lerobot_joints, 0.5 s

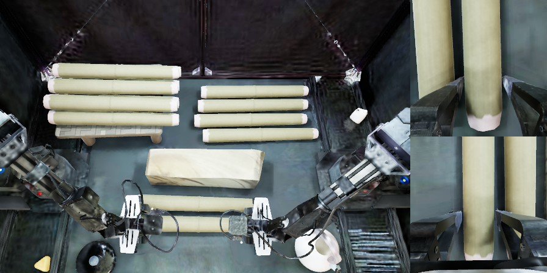R joints 34 10 36 -42 35 67, -142 -119 29, 18 41 -90, 98 -3 18, 45. L joints -37 5 46 45 31 -72, -135 165 27, 14 -43 -89, -99 3 -16, 49. Camera -303 17 959, 44 -2 -90, -1 -100 2
{"right_j1.pos": 34.1, "right_j2.pos": 10.2, "right_j3.pos": 36.3, "right_j4.pos": -41.7, "right_j5.pos": 35.3, "right_j6.pos": 67.3, "right_grip.pos": 69, "left_j1.pos": -37.3, "left_j2.pos": 4.7, "left_j3.pos": 46.4, "left_j4.pos": 45.3, "left_j5.pos": 30.9, "left_j6.pos": -72.4, "left_grip.pos": 75}

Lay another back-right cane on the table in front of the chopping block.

{"right_j1.pos": 34.8, "right_j2.pos": 4.3, "right_j3.pos": 34.1, "right_j4.pos": -35.3, "right_j5.pos": 42.1, "right_j6.pos": 60.6, "right_grip.pos": 76, "left_j1.pos": -37.6, "left_j2.pos": -1.3, "left_j3.pos": 42.9, "left_j4.pos": 36.7, "left_j5.pos": 38.0, "left_j6.pos": -62.6, "left_grip.pos": 83}
